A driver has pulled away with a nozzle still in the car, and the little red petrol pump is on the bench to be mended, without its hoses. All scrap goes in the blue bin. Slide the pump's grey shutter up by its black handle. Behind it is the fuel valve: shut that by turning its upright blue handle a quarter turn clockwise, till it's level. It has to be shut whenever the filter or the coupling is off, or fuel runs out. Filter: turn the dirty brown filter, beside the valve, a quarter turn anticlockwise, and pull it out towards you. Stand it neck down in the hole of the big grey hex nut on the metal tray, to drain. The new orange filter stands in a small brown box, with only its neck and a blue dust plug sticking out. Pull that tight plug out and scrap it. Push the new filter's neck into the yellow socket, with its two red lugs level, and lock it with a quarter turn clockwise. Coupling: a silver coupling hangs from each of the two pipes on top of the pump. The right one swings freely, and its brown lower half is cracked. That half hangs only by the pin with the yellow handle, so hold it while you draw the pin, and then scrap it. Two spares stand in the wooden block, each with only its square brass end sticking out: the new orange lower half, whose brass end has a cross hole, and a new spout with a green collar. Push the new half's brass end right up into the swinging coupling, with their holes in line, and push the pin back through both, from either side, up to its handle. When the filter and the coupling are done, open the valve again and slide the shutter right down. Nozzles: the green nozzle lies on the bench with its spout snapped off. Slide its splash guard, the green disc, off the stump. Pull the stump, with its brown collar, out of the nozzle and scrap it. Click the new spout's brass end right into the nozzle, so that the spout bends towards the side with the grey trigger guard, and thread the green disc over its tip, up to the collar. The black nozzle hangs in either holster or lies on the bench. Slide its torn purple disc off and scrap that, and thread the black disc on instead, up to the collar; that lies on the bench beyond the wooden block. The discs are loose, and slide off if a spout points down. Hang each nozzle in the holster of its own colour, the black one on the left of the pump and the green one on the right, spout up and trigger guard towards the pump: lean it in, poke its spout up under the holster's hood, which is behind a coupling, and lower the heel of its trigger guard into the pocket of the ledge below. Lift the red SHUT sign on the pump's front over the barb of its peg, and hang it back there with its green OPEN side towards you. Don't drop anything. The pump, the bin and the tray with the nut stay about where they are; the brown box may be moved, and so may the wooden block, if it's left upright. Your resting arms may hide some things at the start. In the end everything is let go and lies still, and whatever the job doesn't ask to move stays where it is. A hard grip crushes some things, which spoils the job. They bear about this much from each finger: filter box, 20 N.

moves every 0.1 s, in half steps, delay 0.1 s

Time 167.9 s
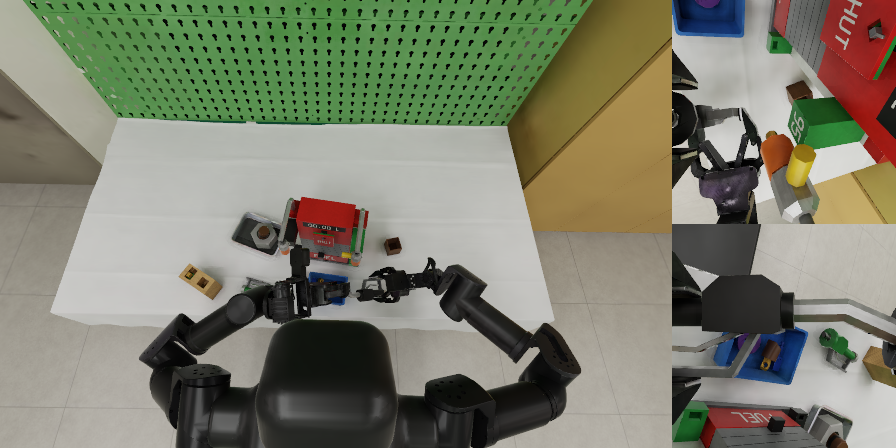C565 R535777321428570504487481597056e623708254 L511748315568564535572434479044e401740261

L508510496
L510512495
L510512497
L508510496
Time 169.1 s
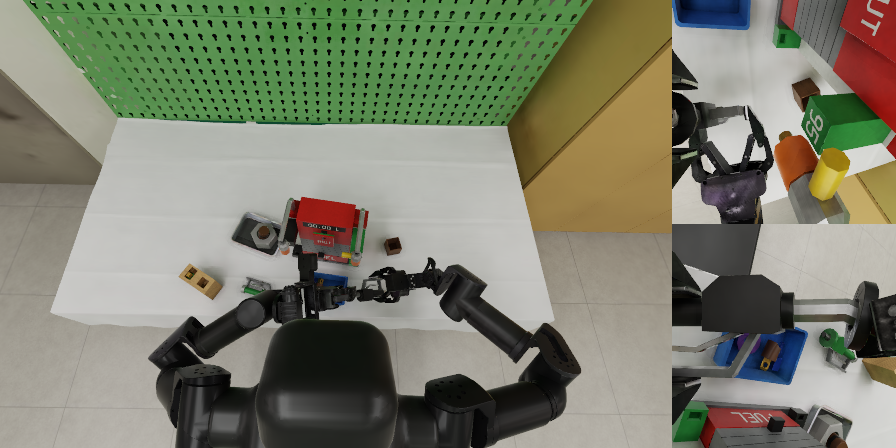C565 R535777321428570504487481597056e623708254 L516753313568564535572434479044e405743260

L508510496
L510510501
L510512503
L508510502
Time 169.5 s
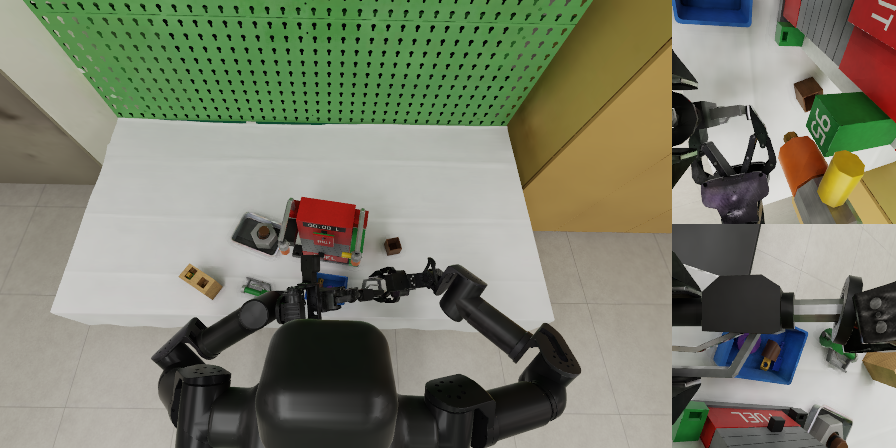C565 R535777321428570504487481597056e623708254 L518756313569564535572434479044e407744259

L508508502
L510510503
L508508502
L508508502
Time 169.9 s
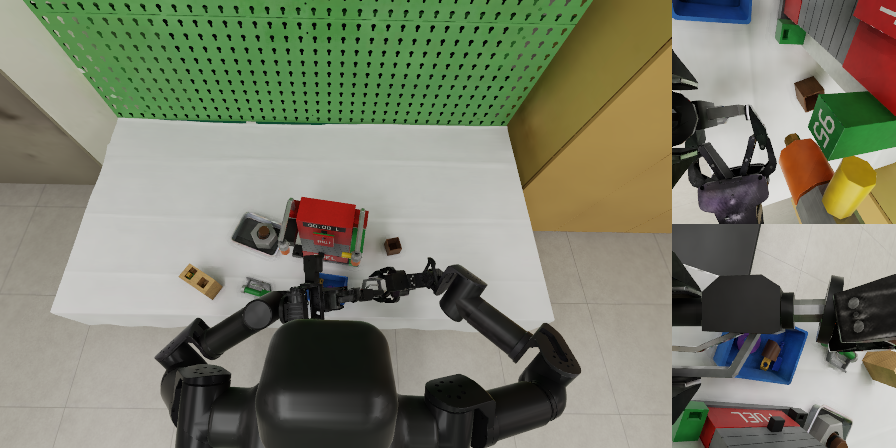C565 R535777321428570504487481597056e623708254 L520757313569564535572434479044e408745259

L510510505
L508510502
L508508502
L510510503
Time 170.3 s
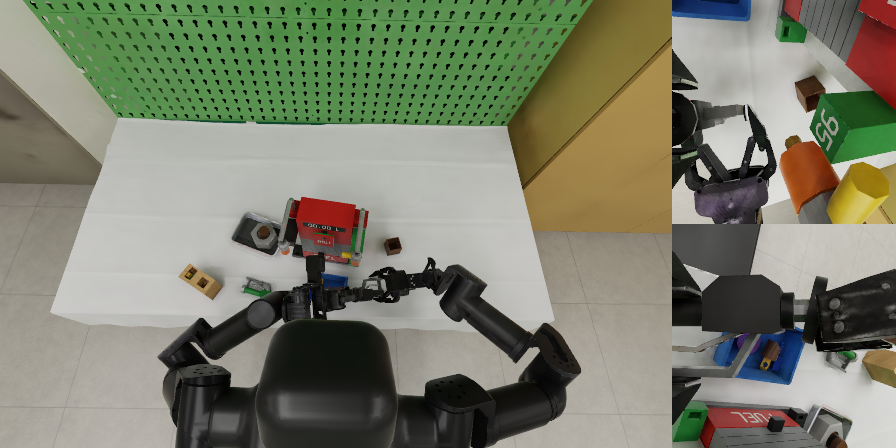C565 R535777321428570504487481597056e623708254 L521759314569564535572434479044e409745260

L510508503
L504504502
hold
hold
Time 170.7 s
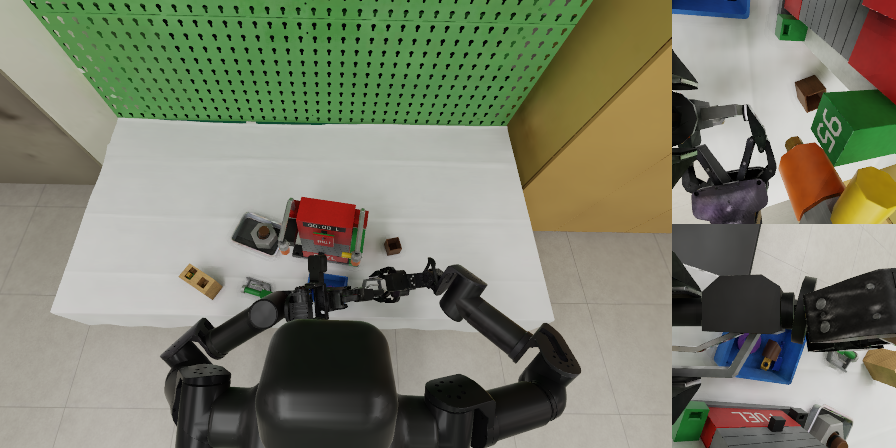C565 R535777321428570504487481597056e623708254 L522760314569564535572434479044e410746260

hold
L502502500500500500514
L500502500500500500514
L500502500500500500512
hold
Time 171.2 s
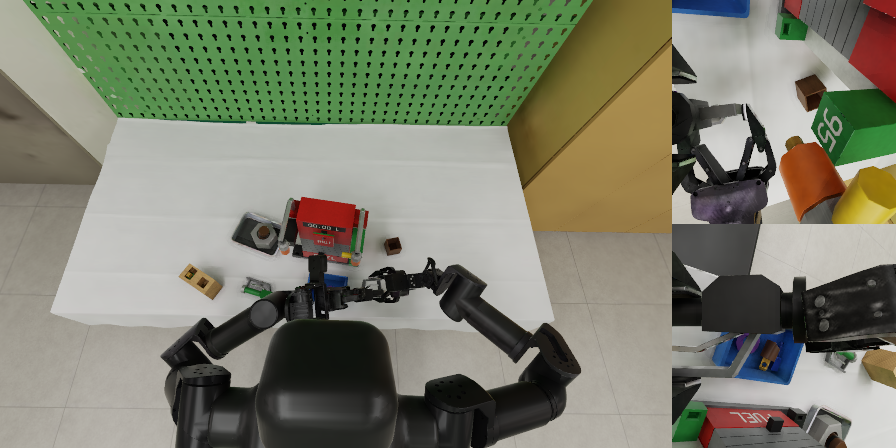C565 R535777321428570504487481597056e623708254 L523760314569564535572434479056e410746260

hold
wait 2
L478480491502500500500
L459460482504498502500
L465466488
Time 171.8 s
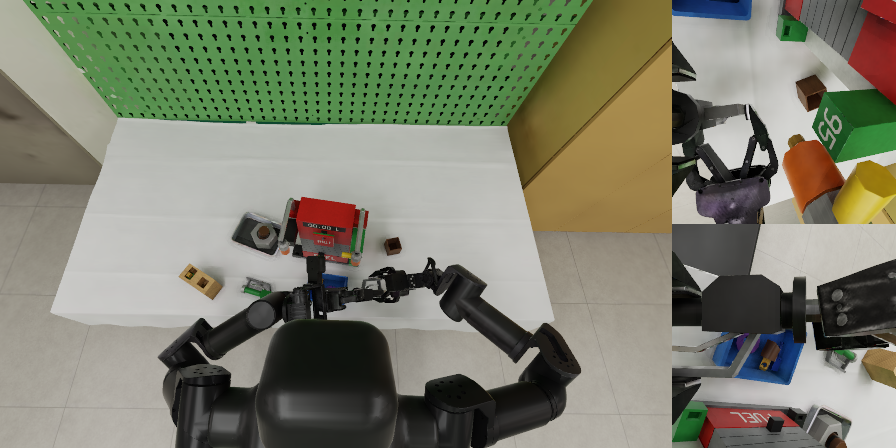C565 R535777321428570504487481597056e623708254 L519756313568564536573435479057e408745259

L468462500514496503500
L459448512526494507500
L467456510520494507500
L469456512524494507500
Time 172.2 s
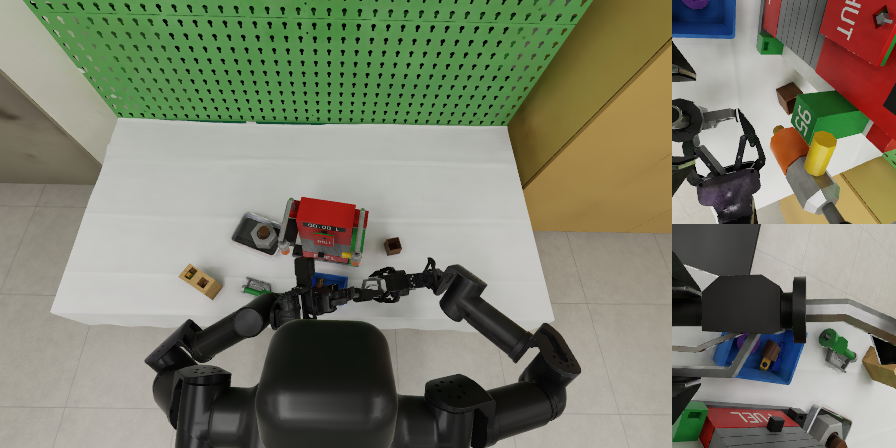C565 R535777321428570504487481597056e623708254 L512749314564562546576441474057e402742258

L463446518532492510500
L475462511520494507500
R485514519487496509490 L475476511520494505496
R470530538475492517490 L465478518530492510500
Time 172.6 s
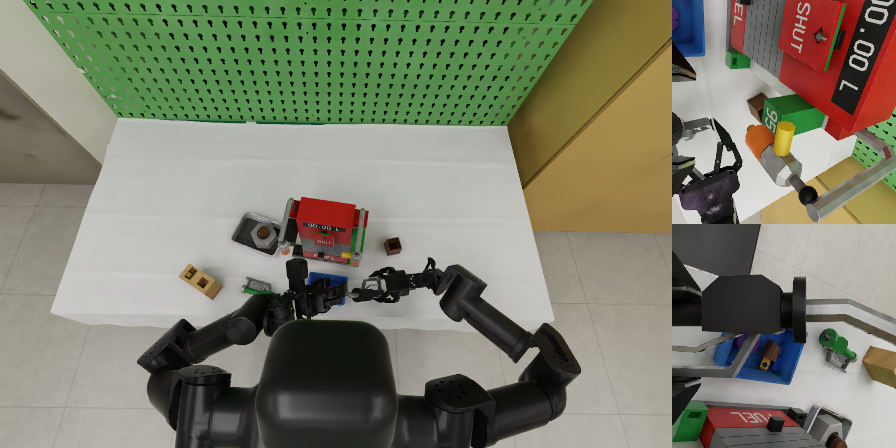C565 R534779322427568500486485598056e620712256 L506741317558555560581451467056e399740256

R459530552475496521490 L465506512528492509495
R455524550475500523490 L474532509522494507500
R462510530481508519490 L478560501512496507500
R467498514487516513490 L482574499510498507500
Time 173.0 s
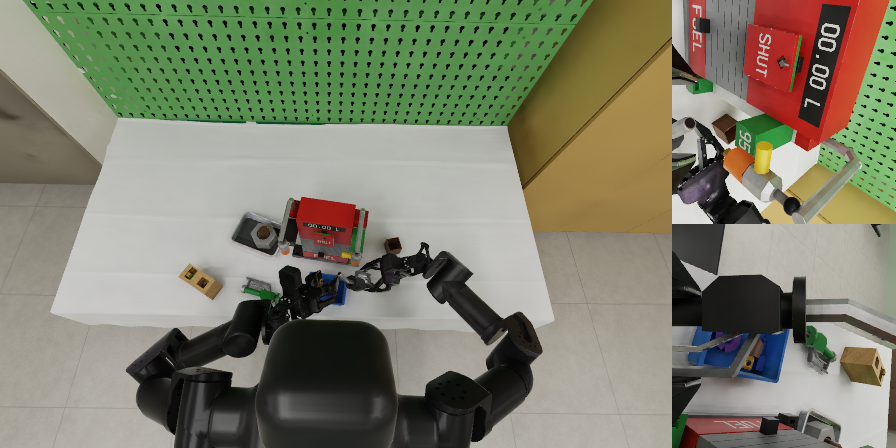C565 R526784330417555489487501599056e611721264 L500744321552545572585462463052e395738249

R474494505487518509490 L482582499510496507500
R482494499494510506490 L488556493
R476486495494516508490 L497526490
R468480494489528509490
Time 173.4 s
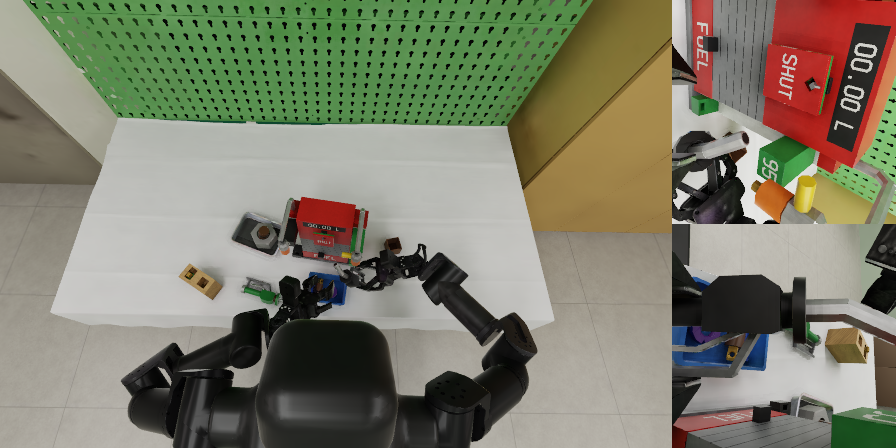C565 R522782331413550497500507600056e611723263 L498754321549544575586466463052e393738243

R465478486487530511490
R465476484487530511490
R465476484487532509490
R465476484487532509490
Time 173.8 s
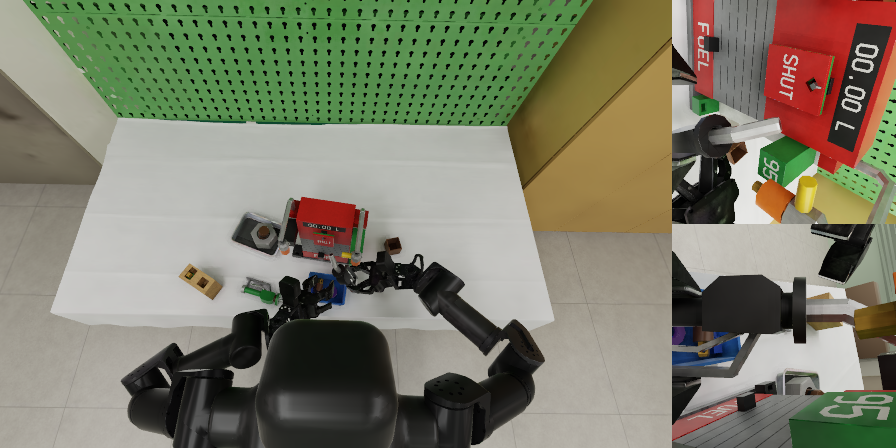C565 R514778329411544514524517596056e613723258 L498754321549544575586466463052e393738243

R479486487494516508490
R483488489496514506490
R480484497494520506490
R476482491492518508490
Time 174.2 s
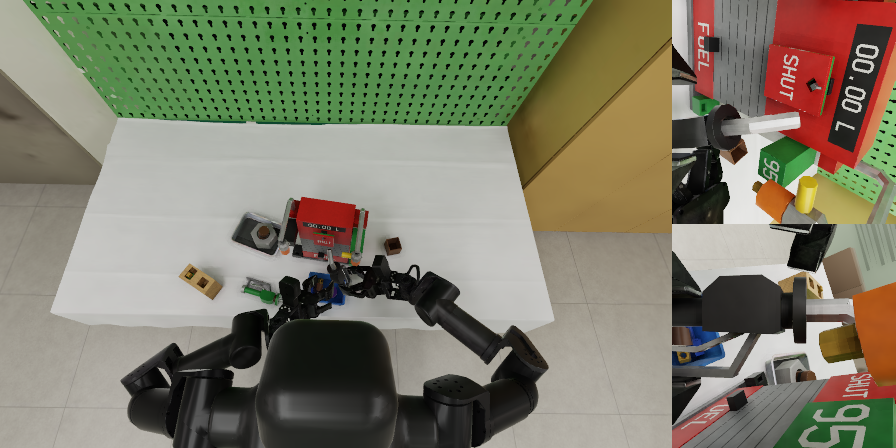C565 R509775328412540525536524590056e614724254 L498754321549544575586466463052e393738243

R488490493496510504490e497512484
R490492493498508504490e497512486
R486490497498510506490
R484490495496510506490
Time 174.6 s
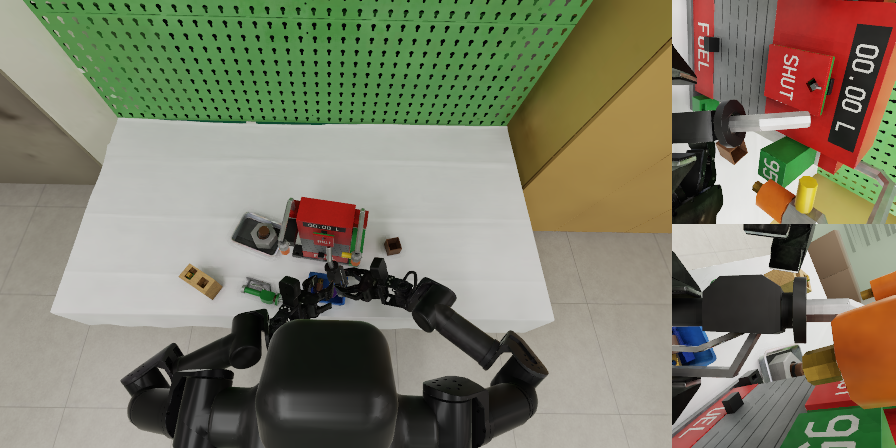C565 R507773327413539531543528586056e614726251 L498754321549544575586466463052e393738243

R484488497496510504490
R484488495496510504490
R486488495498510504490
R492494498
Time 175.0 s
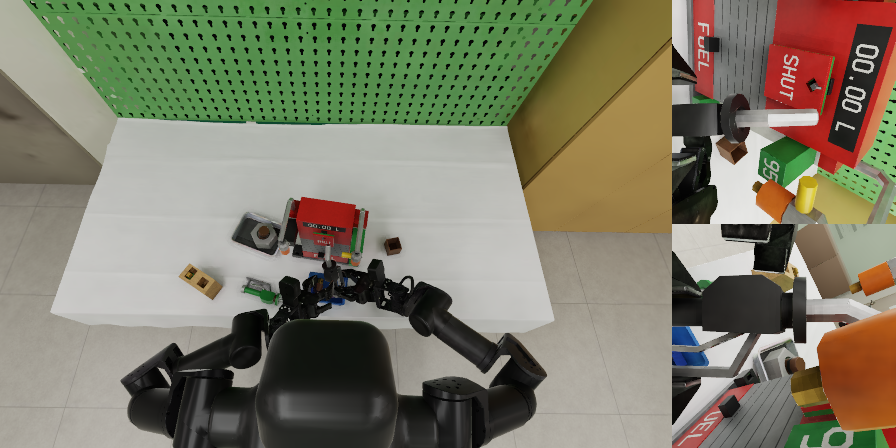C565 R505772326415538536549532581056e614727250 L498754321549544575586466463052e393738243

R496494500
R498494502
R498496502
R498496502
R498496502
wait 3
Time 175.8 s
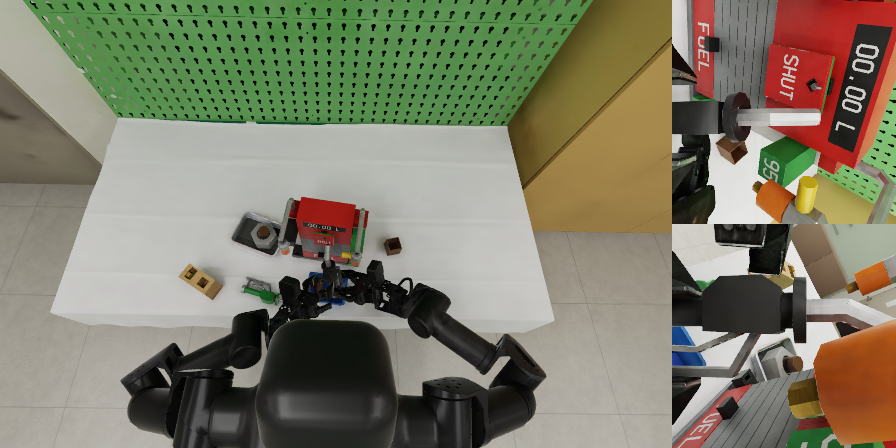C565 R504771326415538537549532581056e613727250 L498755321549544575586466463052e394738243

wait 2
L507508510
L513514521
L515514523
L513510521
L511508517500500498500
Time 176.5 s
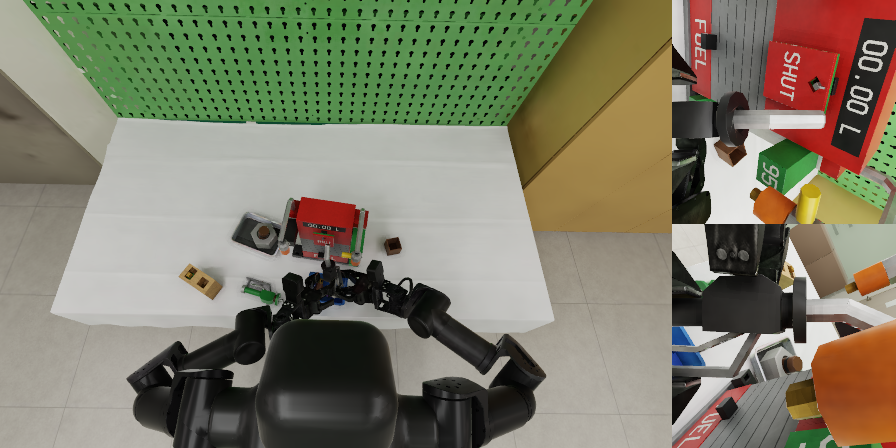C565 R504771326415538537549532581056e613727250 L500757325549544575586466463052e396740244

L509506513
L508504508
L507504510
L509504513
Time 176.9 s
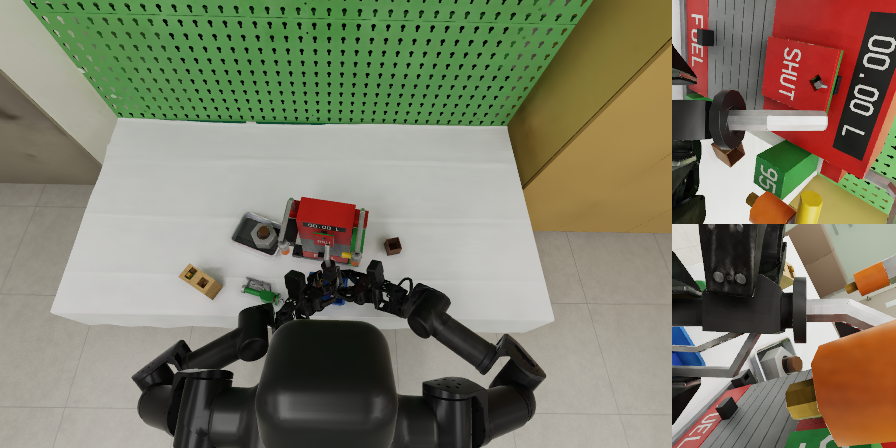C565 R504771326415538537549532581056e613727250 L501758326550544575586465464052e397741245

L509506513
L506502508
L504502502
L502500500
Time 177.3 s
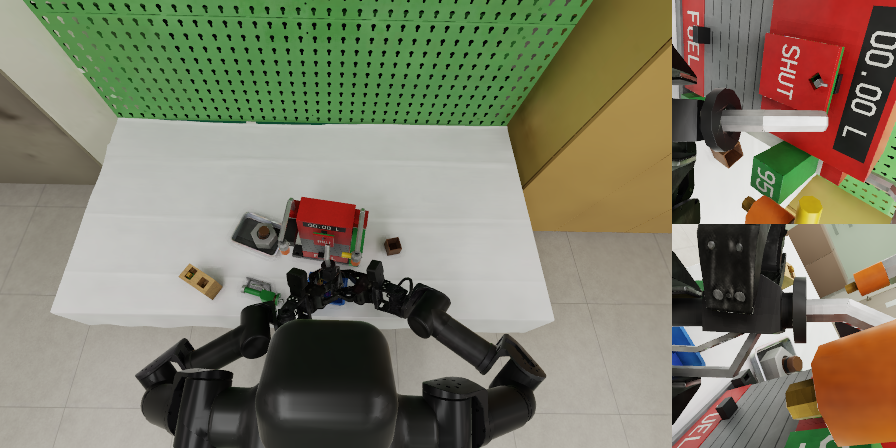C565 R504771326415538537549532581056e613727250 L502759328550543575586465464052e399742246

hold
L502500502500500500460
L502500502500500500460
L502500500500500500460
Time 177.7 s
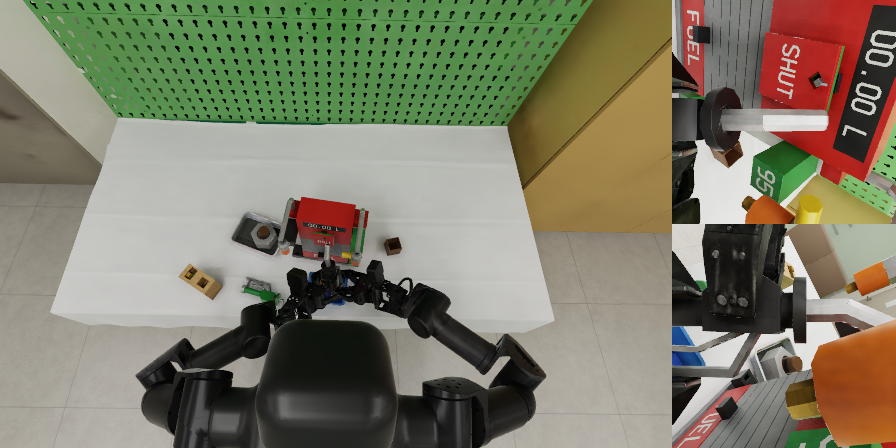C565 R504771326415538537549532581056e613727250 L502759328550543575586465464028e399742246

L500500500500500500472
L500500500500500500472
L500500500500500500472
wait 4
R500500500500500500522
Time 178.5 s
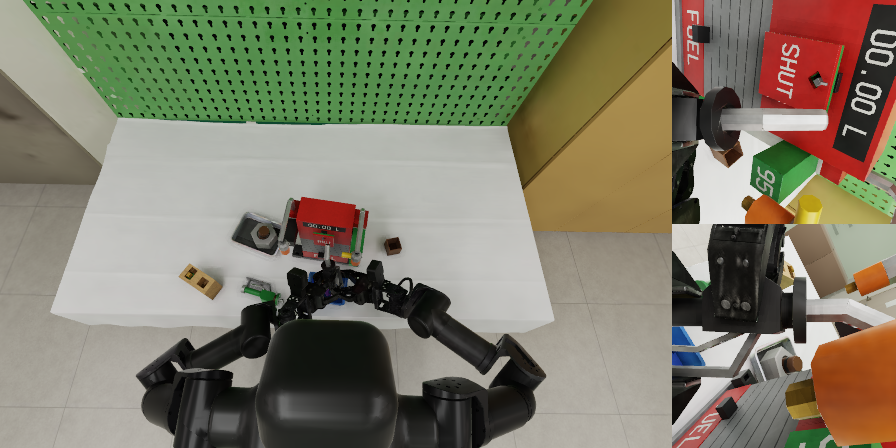C565 R504771326415538537549532581056e613727250 L502759328550543575586465464028e399742246

R500500500500500500522
R500500500500500500518
R502502500500500500506
hold
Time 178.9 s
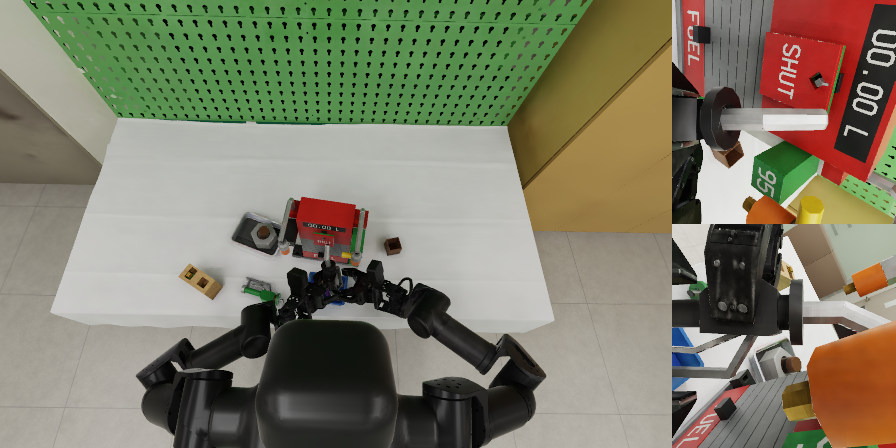C565 R504771326415537537549532581076e614726249 L502759328550544575586465464028e399742246

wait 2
R527490487
R551480477
R565476473
R543484480
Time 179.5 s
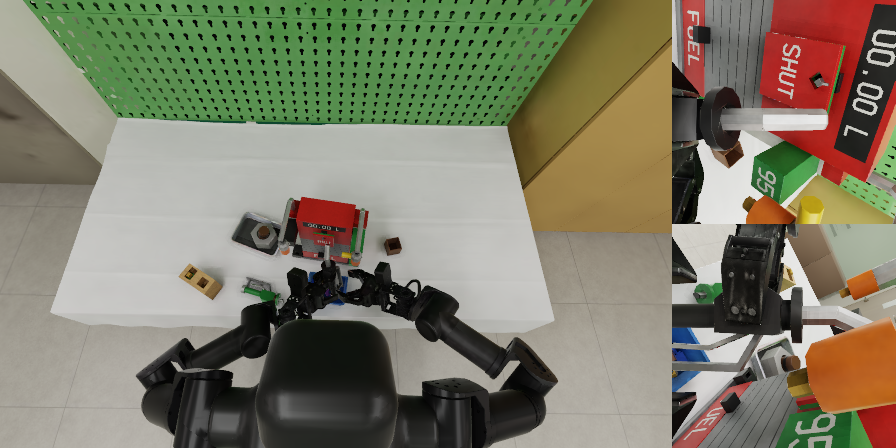C565 R512767323415537537549532581077e618722246 L502759328550544575586465464028e399742246

R517496491
R502498496
L480502495503498516490
L461504488508494530490
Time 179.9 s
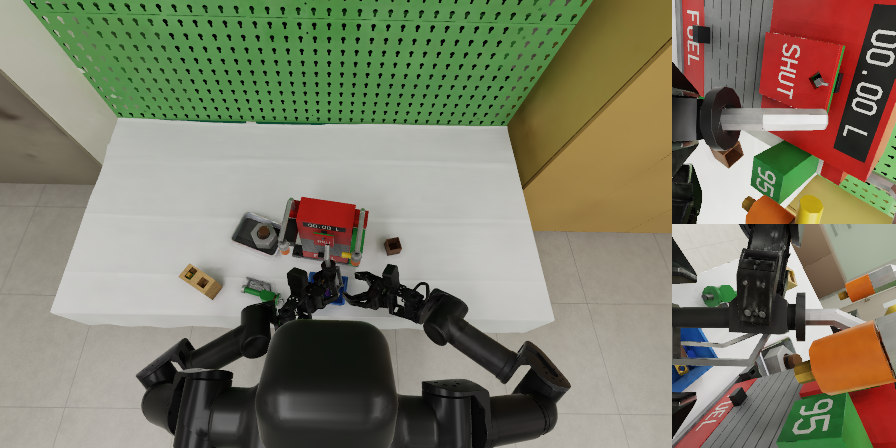C565 R514767322415537537549532581077e621718244 L499759327545546577589472465028e398741247

L453502486512494535490
L453504484510496535490
L453504484510496535490
L453504486510494535490
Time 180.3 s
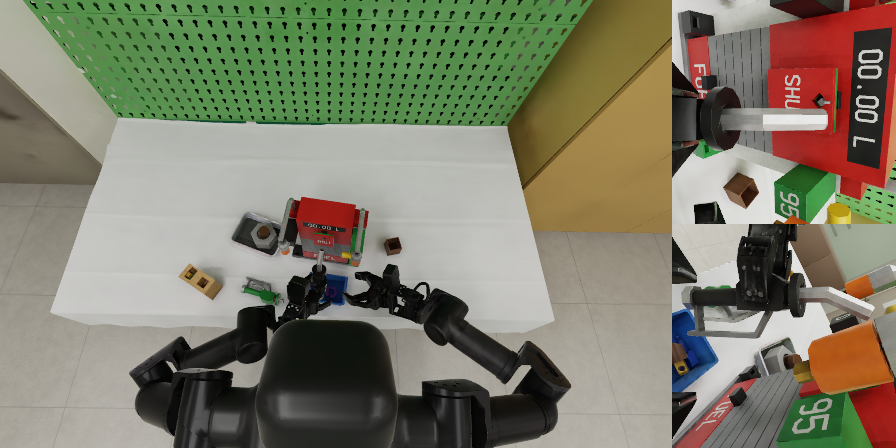C565 R514767322415537537549532581077e621718244 L491760325531549582594495467028e395739247

L452514493510494535490
L452522503510496535490
L455536518511494521490
L456546532512492509490
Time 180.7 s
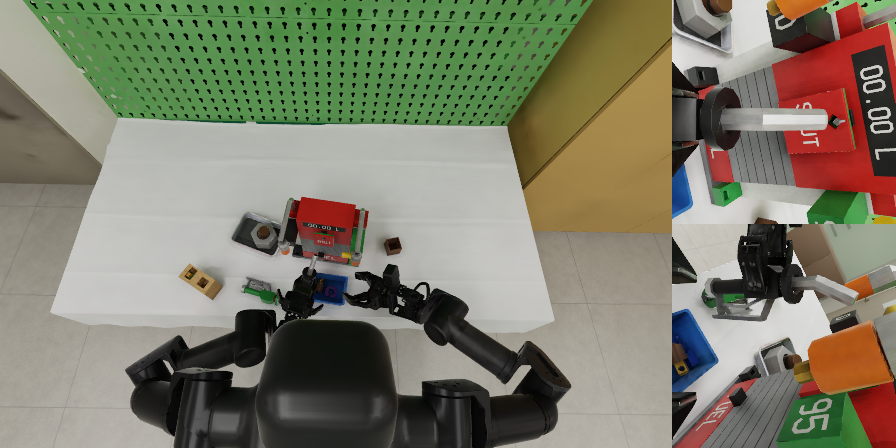C565 R514767322415537537549532581077e621718244 L482763326518546587595516472028e393737247

L457556524508492504490
L459554524508492494490
L463552522509492484490
L463548518507492486490
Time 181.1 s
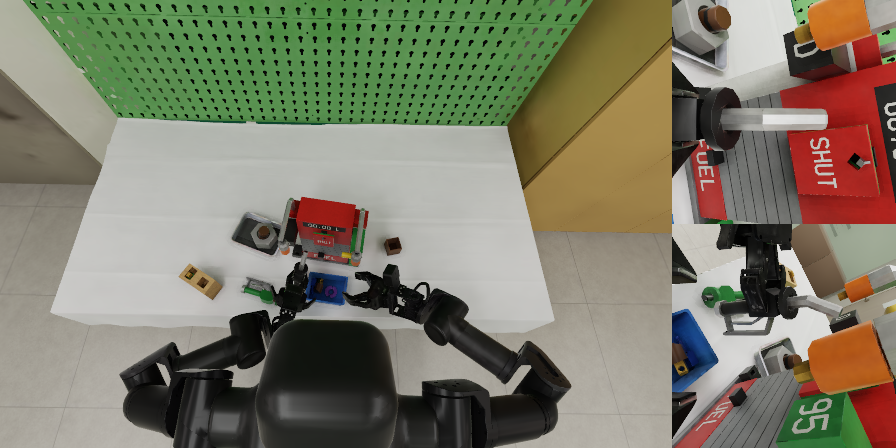C565 R514767322415537537549532581077e621718244 L475771332515538591597512479028e391736243

L476534507502496494490
L480526507502496494490
L479520513504496492490
L479524511504496494490
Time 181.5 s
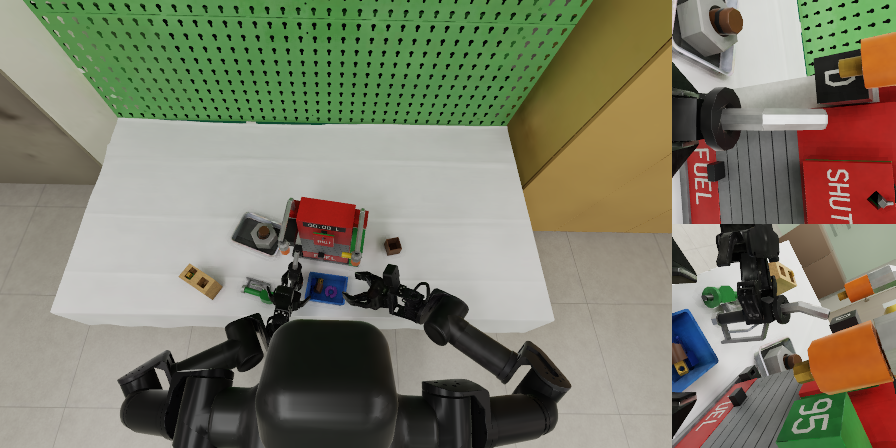C565 R514767322415537537549532581077e621718244 L471777334515534593598506482028e390736240

L483518511504496494490
L486516507502496496490
L488512507502498496490
L489512509502498496490
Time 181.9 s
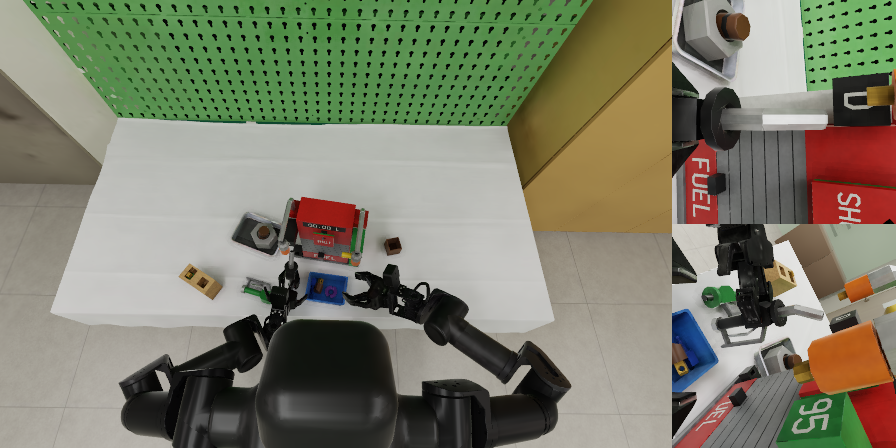C565 R514767322415537537549532581077e621718244 L469780336515531594599502483028e391737239

L487512509504496496490
L490510507
L492508504
L496502504
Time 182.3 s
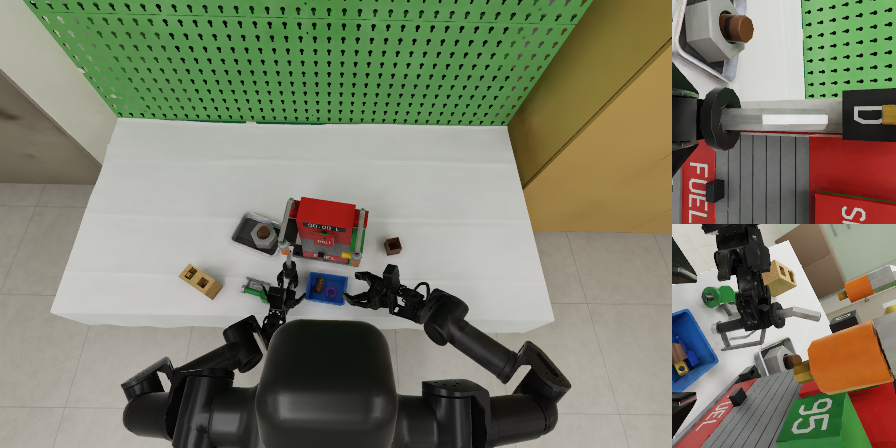C565 R514767322415537537549532581077e621718244 L467782337514530594599500485028e392737238

hold
hold
L496500502
L496500502
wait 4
L501500518
L504500536
L507496548
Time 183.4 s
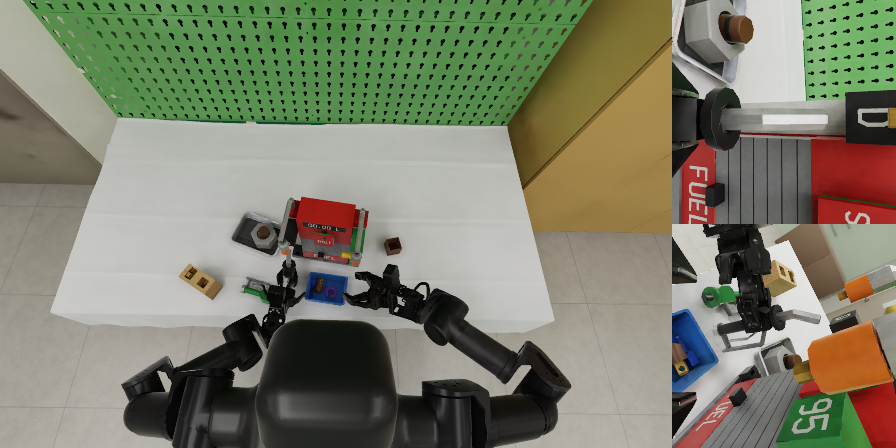C565 R514767322415537537549532581077e621718244 L467782340514530594599501485028e393738239

L509496551
L506476536
L503456520
L503450512
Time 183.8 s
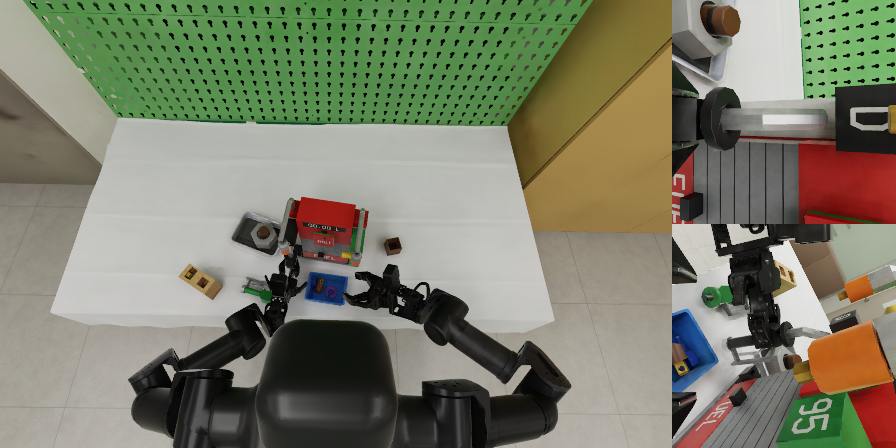C565 R514767322415537537549532581077e621718244 L468779347514530594599501485028e394739243

L501458512
L501466512
L501470514
L501482510
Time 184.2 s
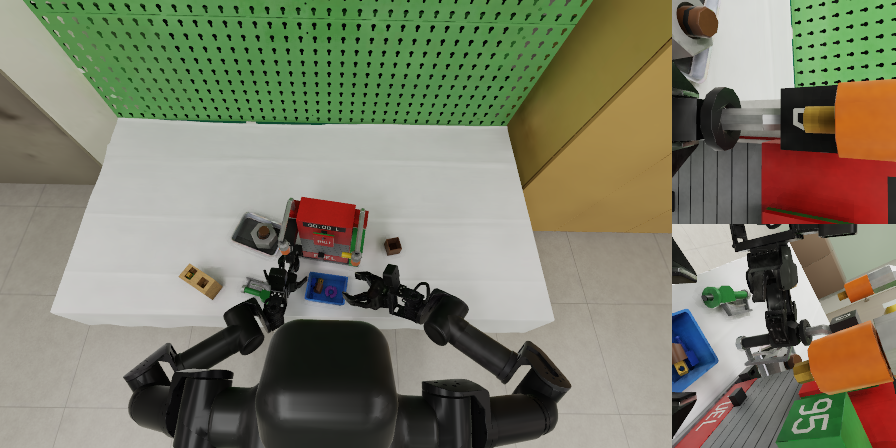C565 R514767322415537537549532581077e621718244 L468772349514530594599501485028e393738245

L502490504
hold
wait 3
L502498506
L501500510
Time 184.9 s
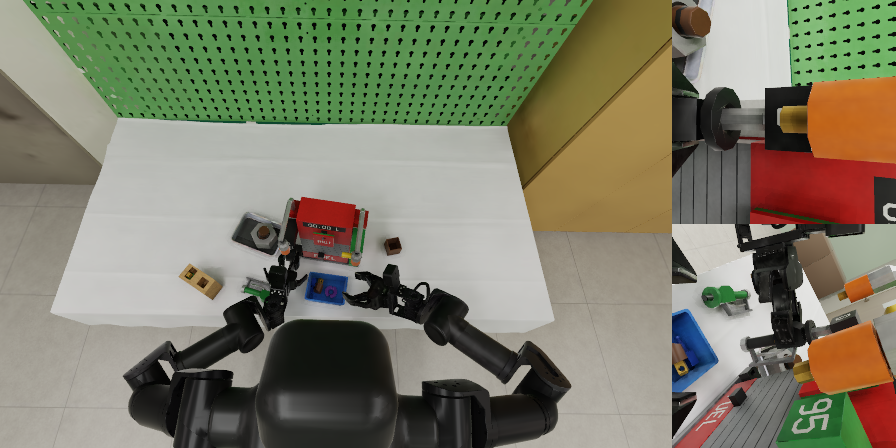C565 R514767322415537537549532581077e621718244 L468771349514530594599501485028e393738246

L501500512
L501500514
L501498514
L503498514
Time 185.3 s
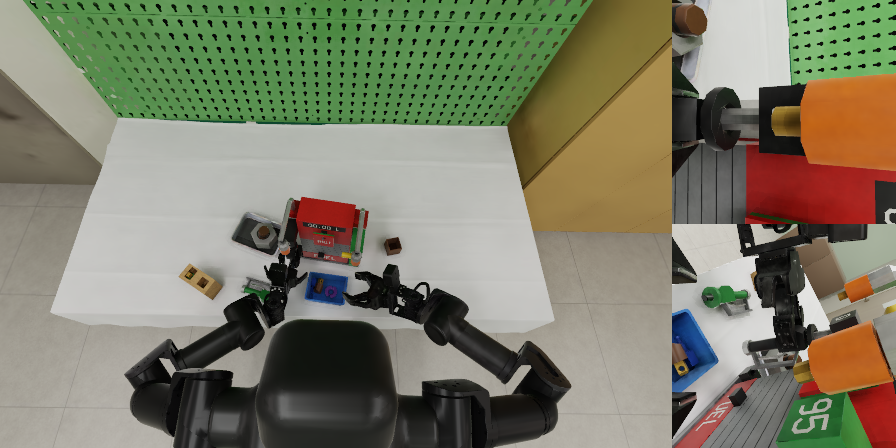C565 R514767322415537537549532581077e621718244 L468771352514530594599501485028e394738247

L504502508
L502506504
L500510502
L502510502
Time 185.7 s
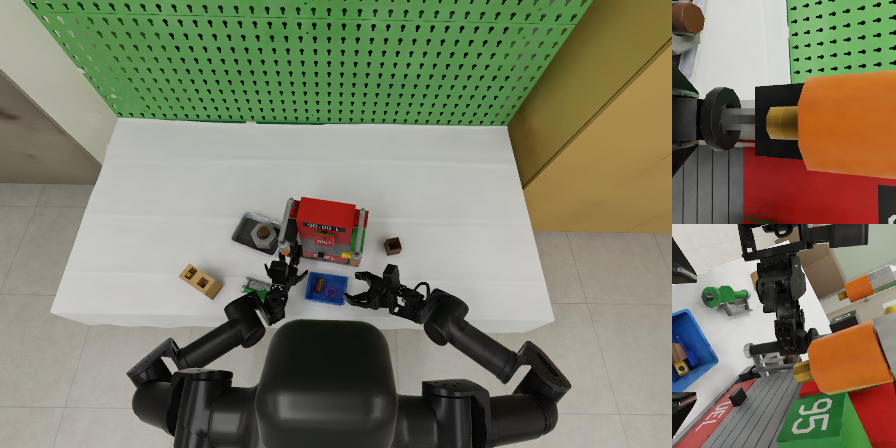C565 R514767322415537537549532581077e621718244 L468772353514529595599501485028e395739247

L504512502
L504514500
L502510500
L500504500
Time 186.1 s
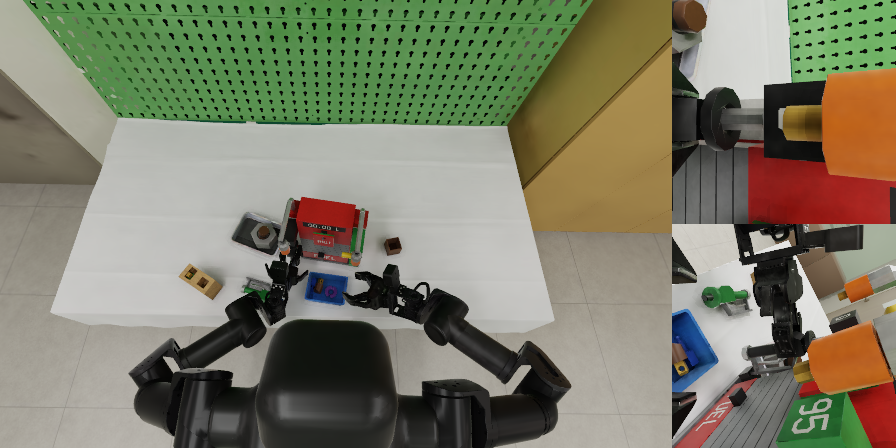C565 R514767322415537537549532581077e621718244 L469774353514529595599501485028e395739247

hold
hold
L500504494506500498490
L501506490512500497490
L499510486512500497490
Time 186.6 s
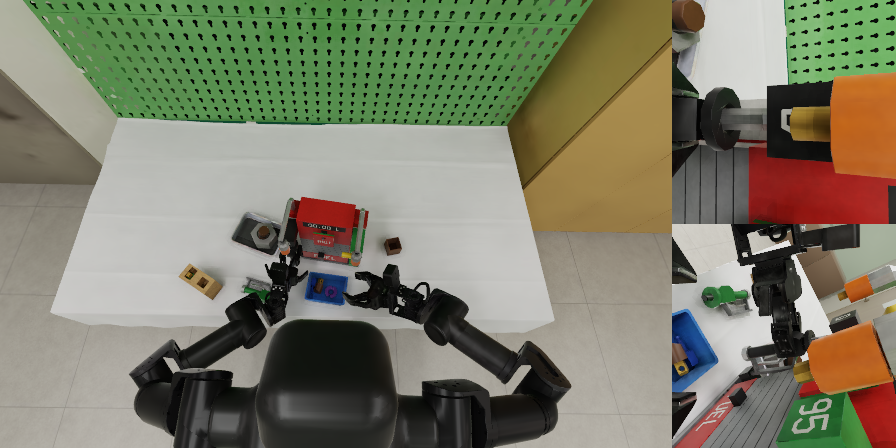C565 R514767322415537537549532581077e621718244 L469773353514524596599500485028e396740246

L499512486512500497490
L501512486512500499490
L501512484510500499490
L501510490
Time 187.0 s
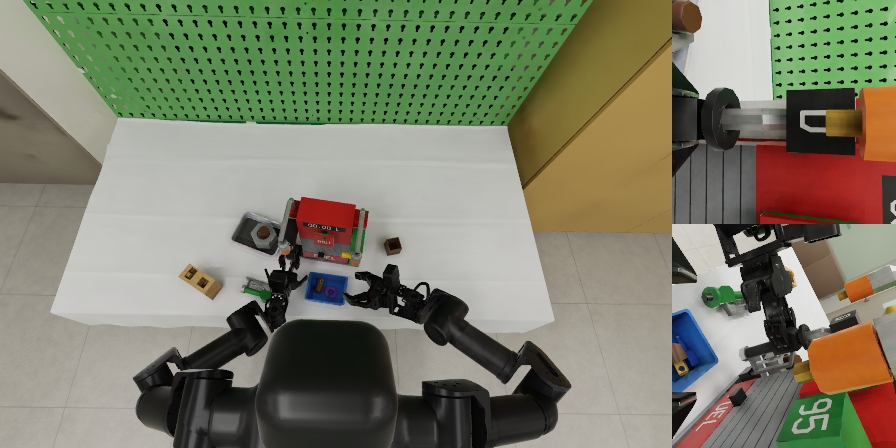C565 R514767322415537537549532581077e621718244 L468774350515515598599500485028e397741243

L500508494
hold
hold
L502502498500500500522
L502502498500500500522
